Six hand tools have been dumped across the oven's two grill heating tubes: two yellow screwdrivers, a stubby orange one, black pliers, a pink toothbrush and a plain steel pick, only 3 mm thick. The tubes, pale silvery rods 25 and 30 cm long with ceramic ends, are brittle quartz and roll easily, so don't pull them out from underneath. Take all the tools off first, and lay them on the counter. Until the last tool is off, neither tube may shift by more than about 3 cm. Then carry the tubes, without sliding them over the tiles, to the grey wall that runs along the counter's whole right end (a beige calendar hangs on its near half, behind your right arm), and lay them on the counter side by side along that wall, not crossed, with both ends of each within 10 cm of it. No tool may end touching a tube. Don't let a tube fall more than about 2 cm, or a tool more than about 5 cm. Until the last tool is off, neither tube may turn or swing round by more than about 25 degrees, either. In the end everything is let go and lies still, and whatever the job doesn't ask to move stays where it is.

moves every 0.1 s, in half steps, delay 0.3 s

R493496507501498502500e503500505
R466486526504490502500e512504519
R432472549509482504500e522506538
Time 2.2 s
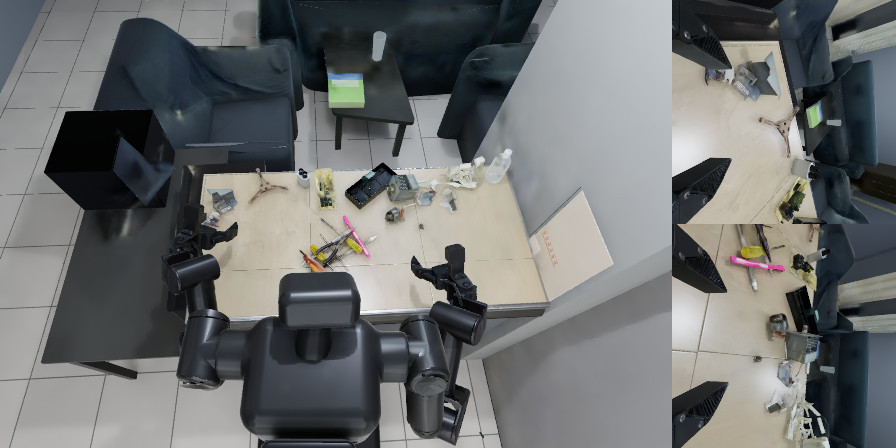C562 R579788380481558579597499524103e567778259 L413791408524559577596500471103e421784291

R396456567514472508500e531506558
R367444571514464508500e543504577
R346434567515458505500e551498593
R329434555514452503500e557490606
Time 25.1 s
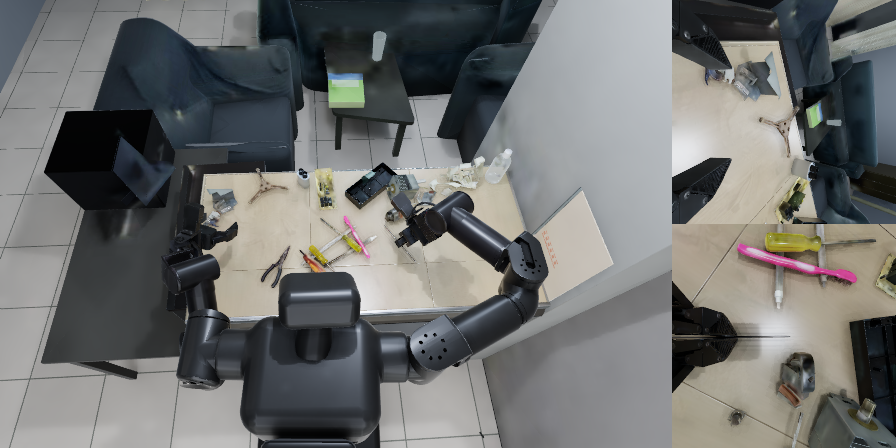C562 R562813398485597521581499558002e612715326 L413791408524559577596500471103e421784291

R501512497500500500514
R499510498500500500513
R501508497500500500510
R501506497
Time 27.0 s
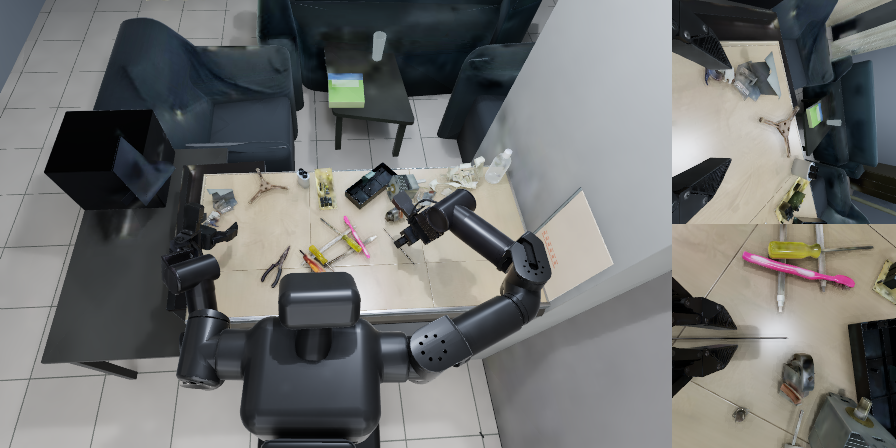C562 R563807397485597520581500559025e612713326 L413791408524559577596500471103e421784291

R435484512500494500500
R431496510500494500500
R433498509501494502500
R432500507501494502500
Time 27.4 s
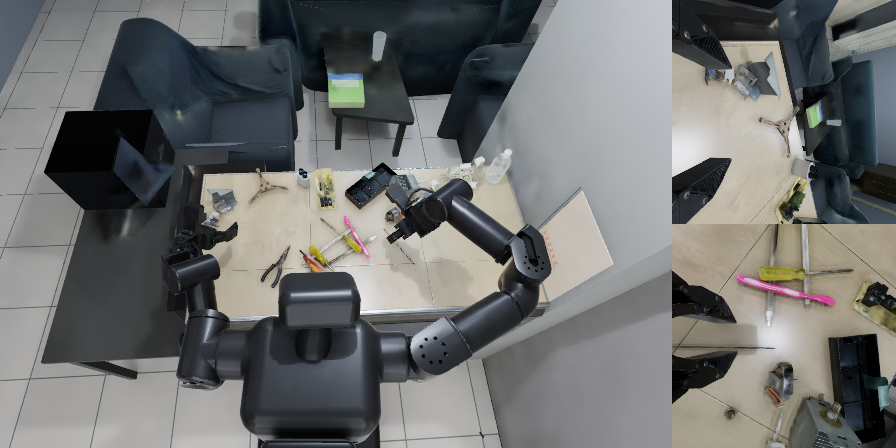C562 R555799398484597520579500562037e610710329 L413791408524559577596500471103e421784291

R434500508500494500500
R432500507500494500500
R432500507500494500500
R433502506498494501500
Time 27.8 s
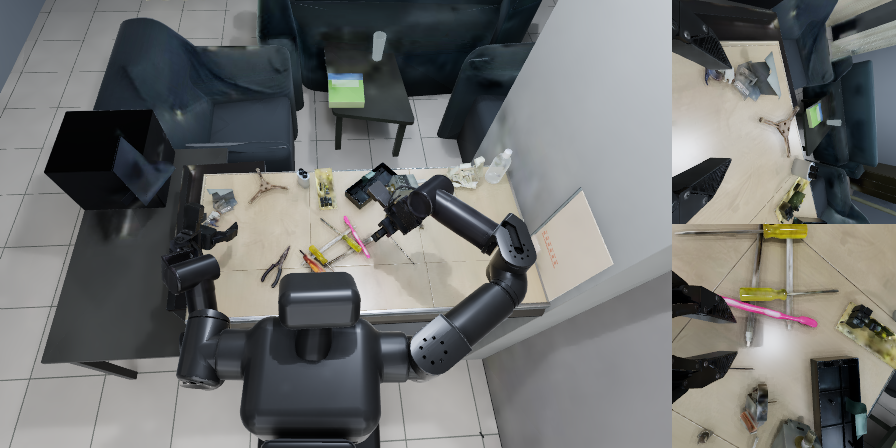C562 R542799399484597520576499565037e603710336 L413791408524559577596500471103e421784291

R438502506498494501500
R460502504
R466502502
R469502503500498500500
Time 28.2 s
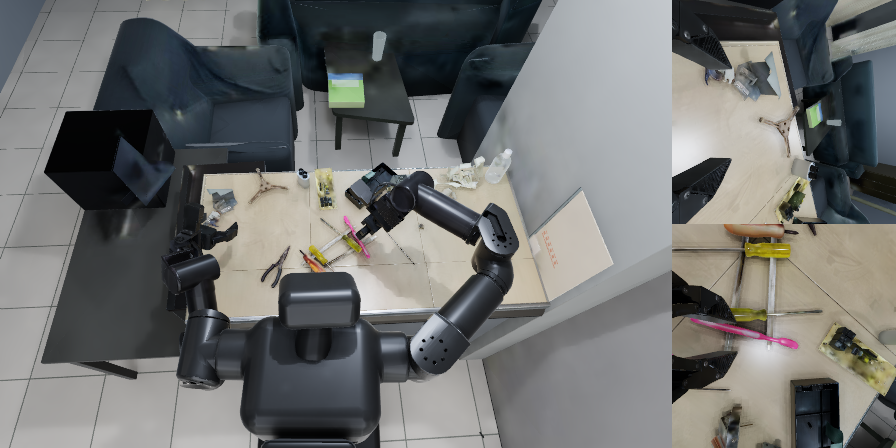C562 R527799401483597519573500568037e595711343 L413791408524559577596500471103e421784291

R466500502
R473500503
R478500502500498500500
R482500502
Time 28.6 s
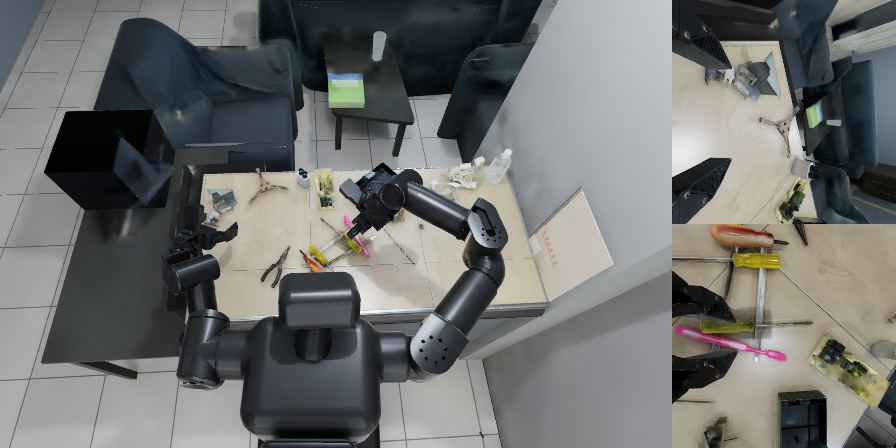C562 R521799402482597519572500569037e591711347 L413791408524559577596500471103e421784291

R484500501
R487500501
R486500500500498500500
R486500500
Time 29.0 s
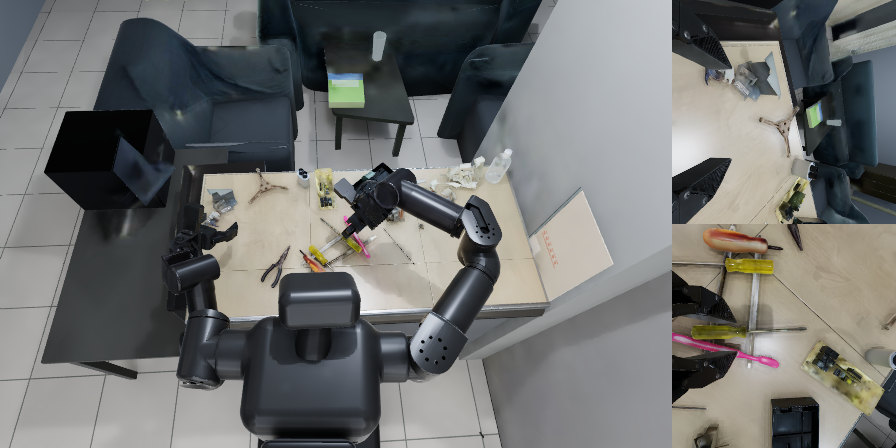C562 R518799402482597519572499570037e588711348 L413791408524559577596500471103e421784291

R487500501
R493500500
R497500499
hold
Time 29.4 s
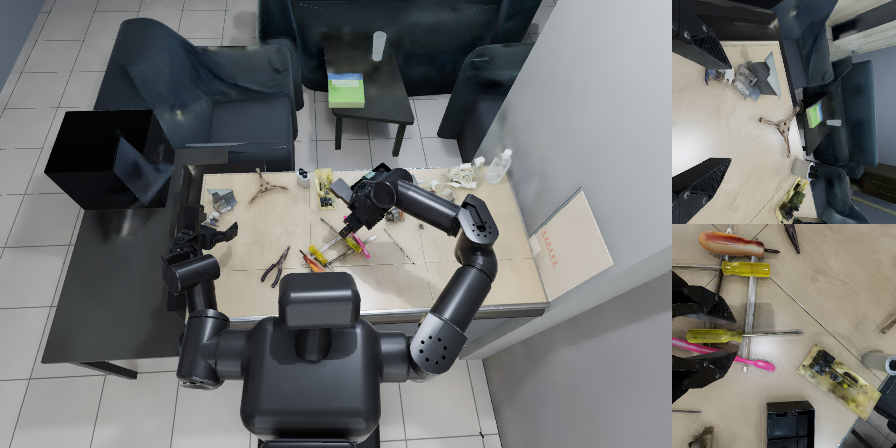C562 R516799402482597519571499570037e587711349 L413791408524559577596500471103e421784291

hold
R497522499
R499546498
R499560494
R499560494
R500548496
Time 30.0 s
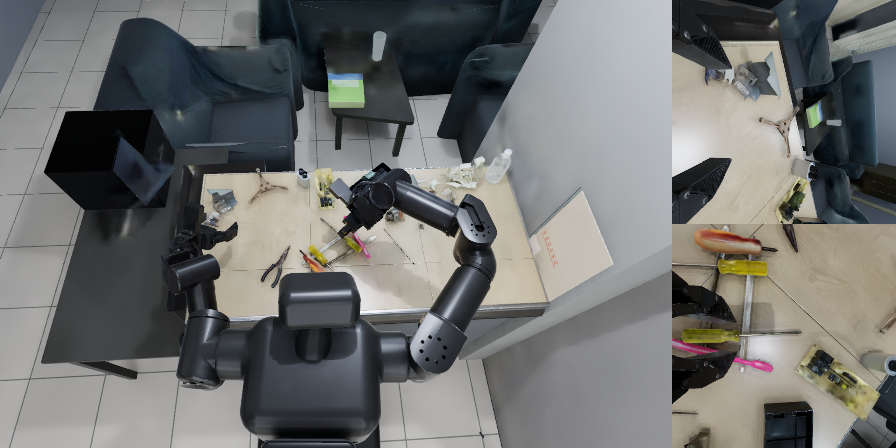C562 R515802403482596520571499570037e586713349 L413791408524559577596500471103e421784291

R500536496
R499518498498502501488
R498508497498500501488
R499502498500500500486
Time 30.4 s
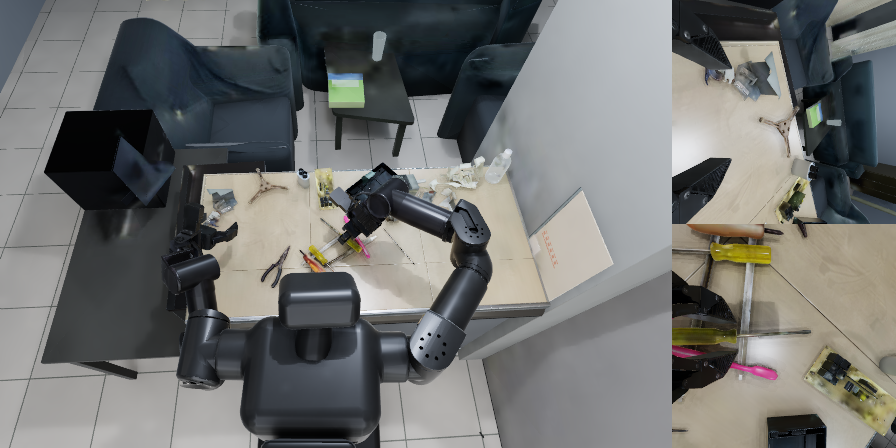C562 R516812402482597519571499570037e585717349 L413791408524559577596500471103e421784291

R500502500500500500492
R499502498500500500475
R497502499500500500478
R500502500500500500479
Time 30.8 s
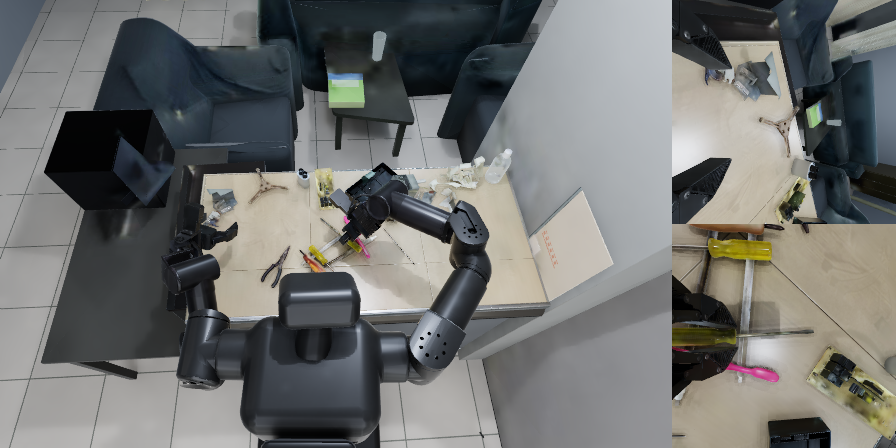C562 R516814402482597519571499570024e585719349 L413791408524559577596500471103e421784291

R500500500500500500479
hold
R500488500
R500476500
R501450502
R500430507
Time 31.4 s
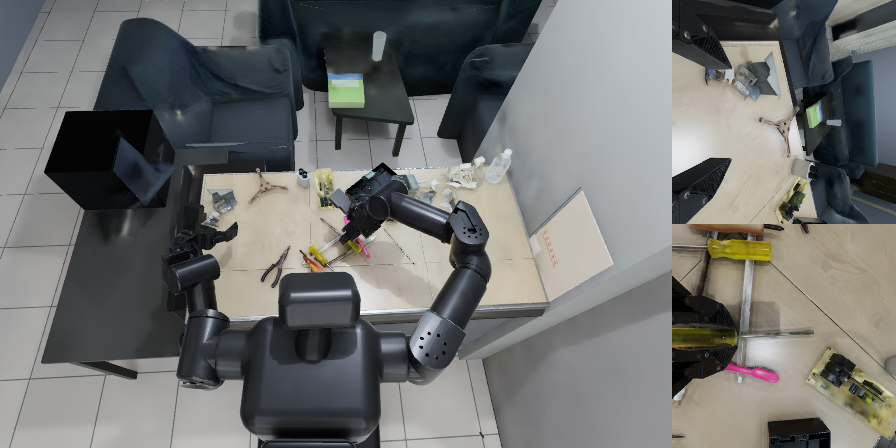C562 R515814402482597518572500570022e585718349 L413791408524559577596500471103e421784291

R500428512
R500436512
R501462509
R501482509
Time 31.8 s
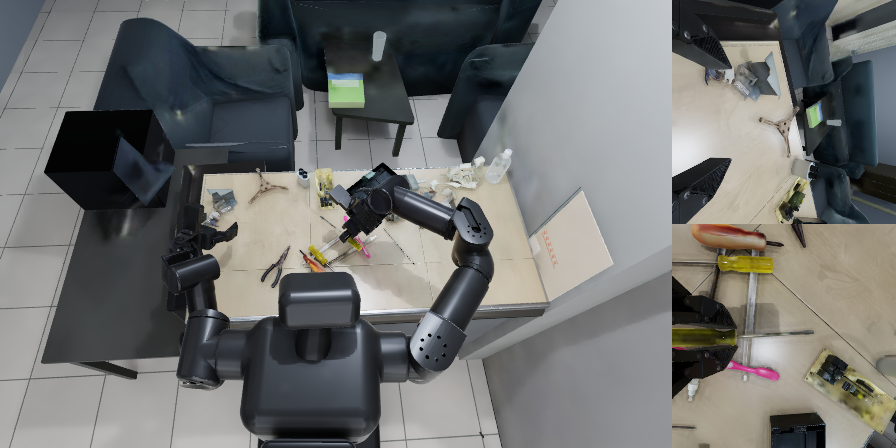C562 R515805401482597518572500570022e586715349 L413791408524559577596500471103e421784291

R502494503
R502494503
R502494503
R502494503
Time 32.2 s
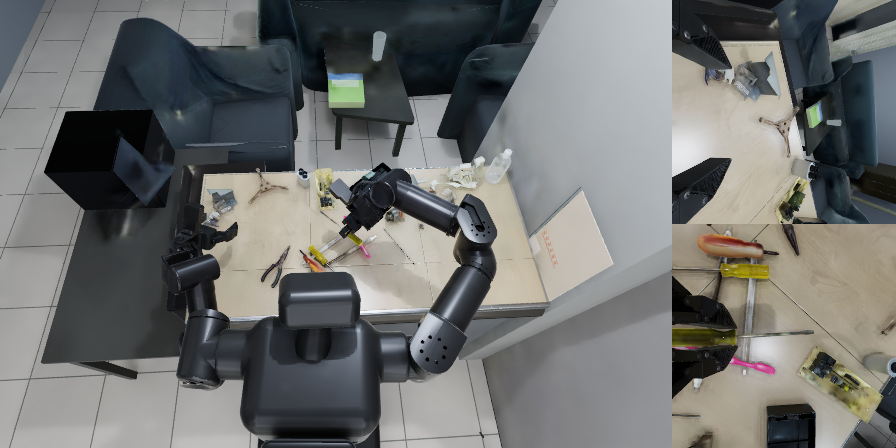C562 R515800402482597518572500570022e586712349 L413791408524559577596500471103e421784291

R500496504
R499496503
hold
hold
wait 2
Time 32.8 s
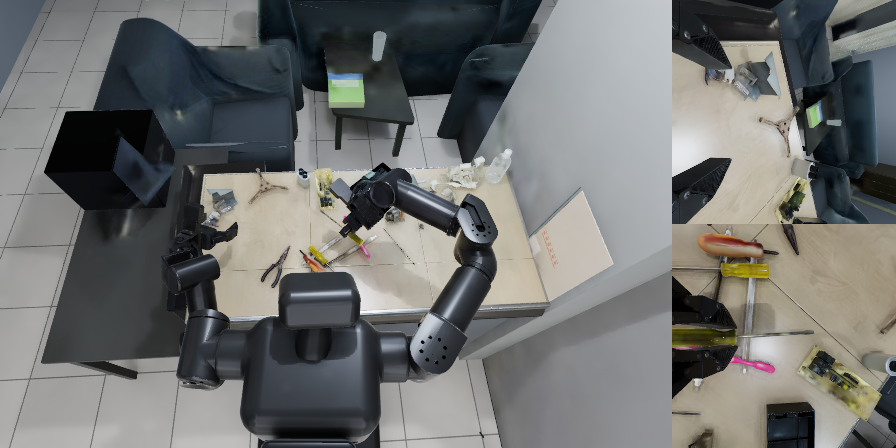C562 R515799402482597519572499570022e586711350 L413791408524559577596500471103e421784291

R475500513501504502490
R453502527501506502490
R437504532501506502490
R437506532501508502490
R439506531502508503490
R439506531502508503490
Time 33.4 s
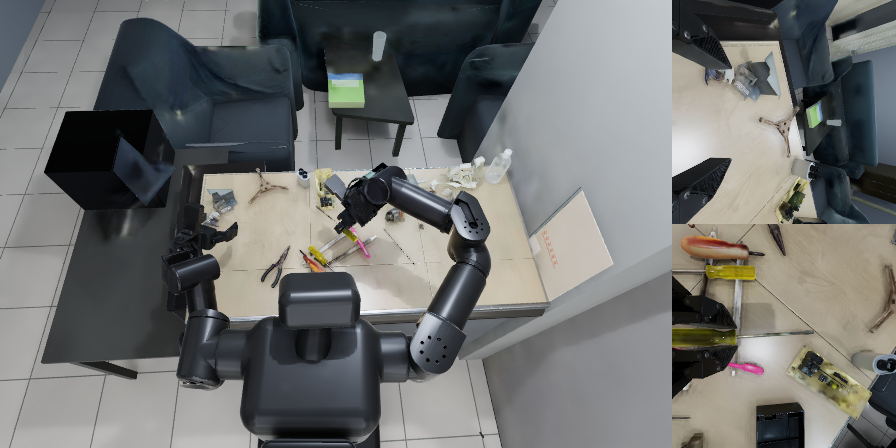C562 R510799406482596520574499568022e581711352 L413791408524559577596500471103e421784291

R439508531501508502490
R436508530503508501490
R439516531503508501490
R443524529501508502490
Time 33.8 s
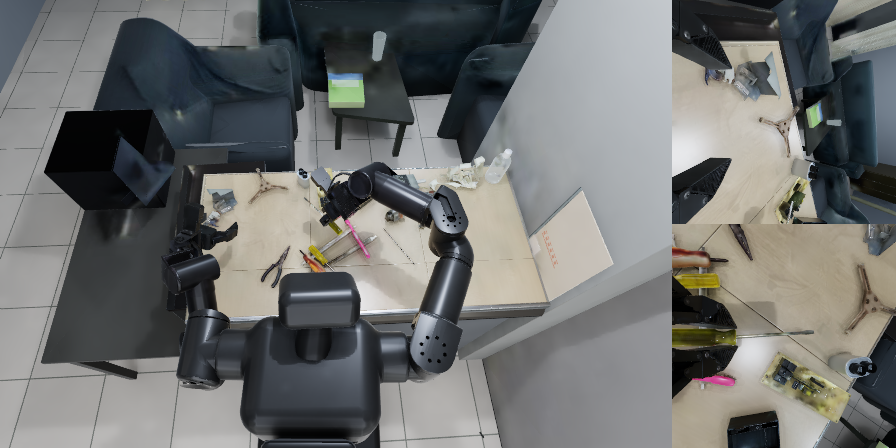C562 R497799413481595523577500563022e570712356 L413791408524559577596500471103e421784291

R466520514
R480530505501504502490
R486542508501506502490
R487548501
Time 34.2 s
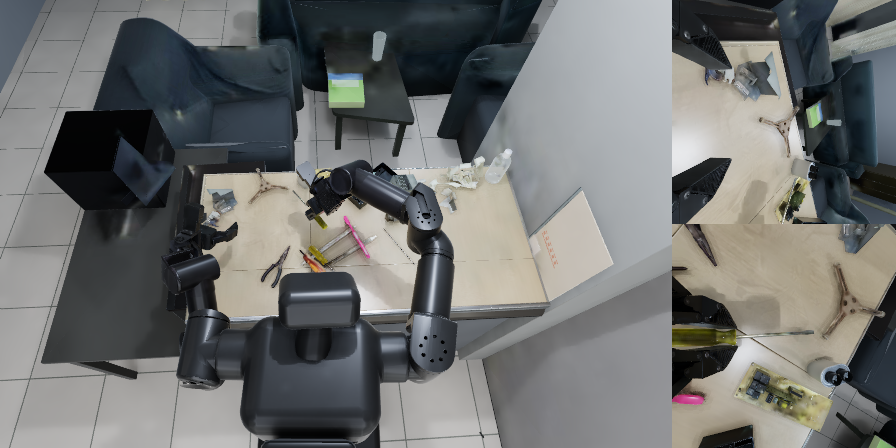C562 R485801419482595526581499559022e557715358 L413791408524559577596500471103e421784291

R492530498
R496524498e496522498
R497524499e498524497
R496528493
